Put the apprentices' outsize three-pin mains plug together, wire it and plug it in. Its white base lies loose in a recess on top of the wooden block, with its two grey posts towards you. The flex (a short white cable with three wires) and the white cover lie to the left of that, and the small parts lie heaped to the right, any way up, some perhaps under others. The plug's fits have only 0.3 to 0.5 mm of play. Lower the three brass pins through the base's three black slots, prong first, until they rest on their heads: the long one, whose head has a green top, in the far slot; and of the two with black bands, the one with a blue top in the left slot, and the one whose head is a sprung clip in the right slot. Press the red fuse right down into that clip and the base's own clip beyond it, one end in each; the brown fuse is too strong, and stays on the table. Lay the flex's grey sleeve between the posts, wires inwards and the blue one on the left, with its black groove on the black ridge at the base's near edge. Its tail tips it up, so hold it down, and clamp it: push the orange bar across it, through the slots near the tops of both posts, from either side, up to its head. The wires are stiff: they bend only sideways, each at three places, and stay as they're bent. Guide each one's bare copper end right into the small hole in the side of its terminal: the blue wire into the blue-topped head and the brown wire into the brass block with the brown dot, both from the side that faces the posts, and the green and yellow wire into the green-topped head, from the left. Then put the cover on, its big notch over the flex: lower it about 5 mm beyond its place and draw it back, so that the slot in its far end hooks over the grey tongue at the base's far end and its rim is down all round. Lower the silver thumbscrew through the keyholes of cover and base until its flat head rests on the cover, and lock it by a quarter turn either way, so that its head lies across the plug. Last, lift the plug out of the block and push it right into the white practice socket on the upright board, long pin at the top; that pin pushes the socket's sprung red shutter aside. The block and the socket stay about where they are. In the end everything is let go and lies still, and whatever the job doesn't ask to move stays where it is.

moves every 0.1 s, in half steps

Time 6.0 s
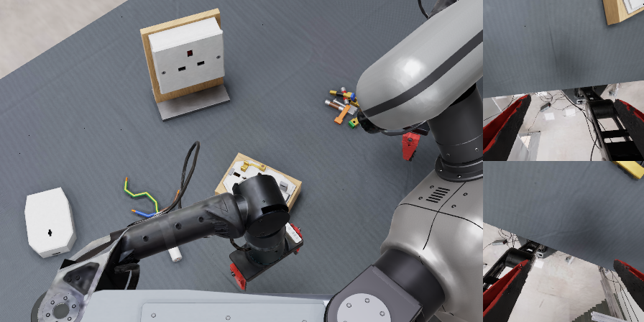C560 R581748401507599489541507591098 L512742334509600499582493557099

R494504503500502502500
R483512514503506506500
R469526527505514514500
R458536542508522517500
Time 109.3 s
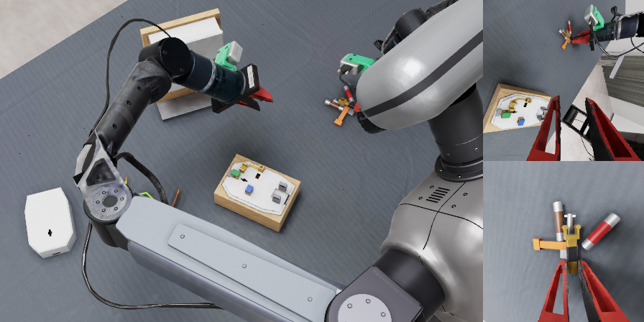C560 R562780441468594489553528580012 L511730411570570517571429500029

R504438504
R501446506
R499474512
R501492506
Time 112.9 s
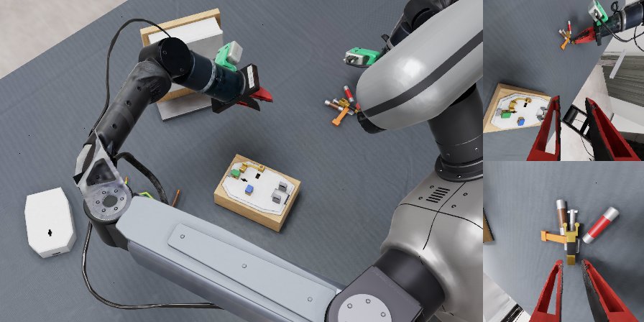C560 R563778440461588471553547571020 L511730411570570517571429500029

R495508494498498502500
R496508496
R498510498
R496510496
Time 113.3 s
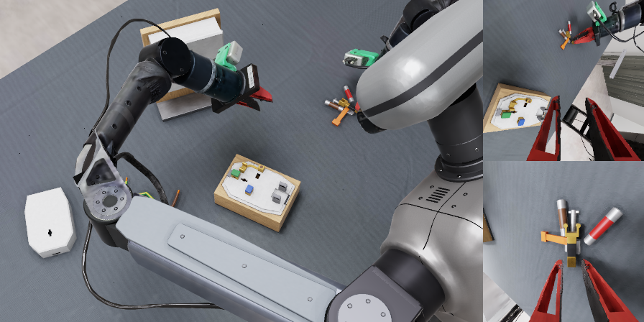C560 R563778440461587471552547571020 L511730411570570517571429500029

R496510496
R496508496
R496508498
R496508498
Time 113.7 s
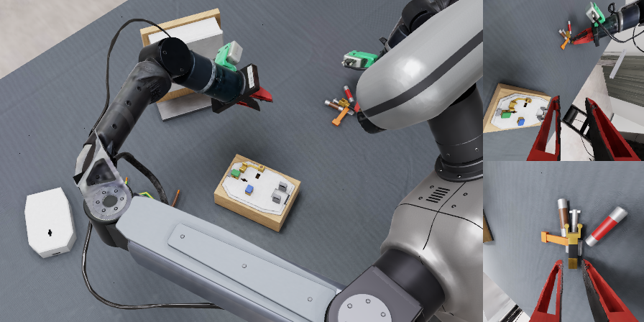C560 R563779440461587470552548571020 L511730411570570517571429500029

R496510498
R496510498
R498508498
R498506498
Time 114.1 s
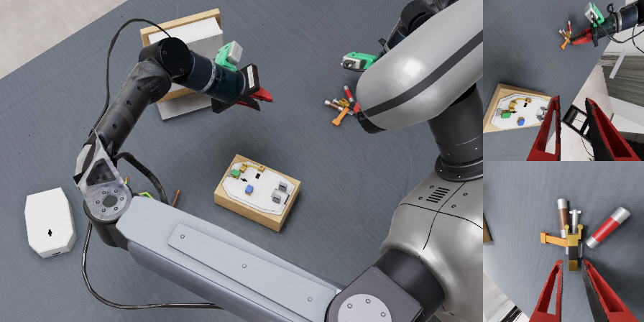C560 R562780439461587470552548571020 L511730411570570517571429500029

R498506498
R498506498
R498504500
hold
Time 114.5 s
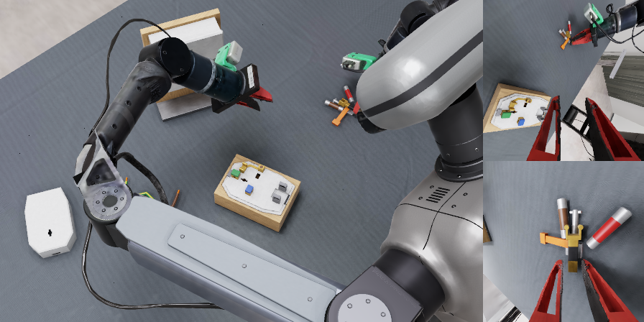C560 R562780439461587470552548571020 L511730411570570517571429500029

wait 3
R502500498
R502500496
R502500496
hold
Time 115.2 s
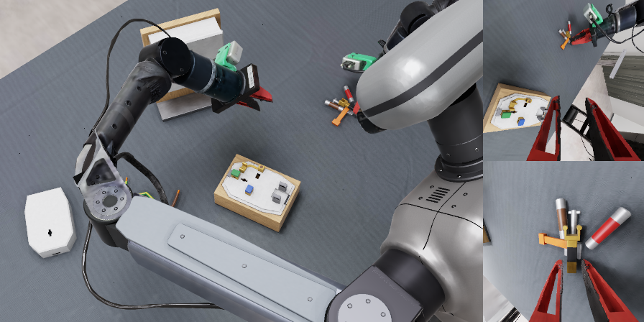C560 R562781439461587471552548571020 L511730411570570517571429500029

hold
R502498498500500500490
R502498498500500500490
R502498498500500500494
hold
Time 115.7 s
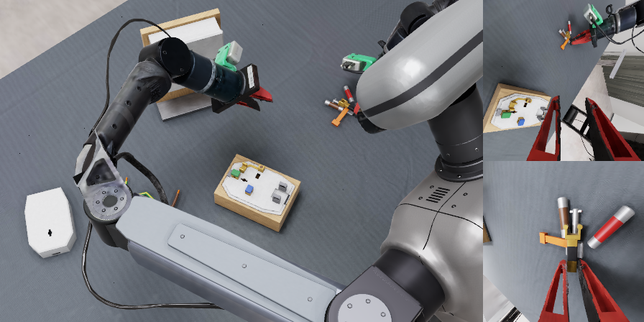C560 R562781439460587470552548571012 L511730411570570517571429500029

hold
hold
R500500502500500500489
R500500502500500500489
